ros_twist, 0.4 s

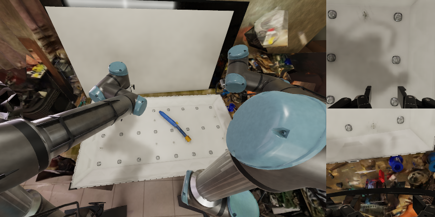R 481 -558 202, -9 -52 -85, 99 -17 0, 88. L 536 97 76, 0 -1 -100, 100 -1 0, 48. Camera 69 2 751, 55 -14 -82, -15 -99 7

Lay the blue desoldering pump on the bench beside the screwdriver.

right_twist: {linear: {x: 0.000, y: 0.000, z: 0.000}, angular: {x: 0.00, y: 0.00, z: 0.00}}
right_gripper: {position: 0.088}
left_twist: {linear: {x: -0.072, y: -0.249, z: -0.019}, angular: {x: 0.00, y: 0.00, z: -1.02}}
left_gripper: {position: 0.048}
